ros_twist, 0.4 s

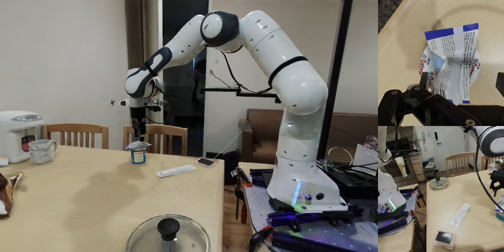R 642 -276 125, 0 0 -100, -63 78 0, 88. Camera 252 618 420, 14 -96 -23, -99 -15 2

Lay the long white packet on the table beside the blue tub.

twist: {linear: {x: -0.110, y: 0.068, z: -0.010}, angular: {x: 0.01, y: 0.00, z: 0.02}}
gripper: {position: 0.086}
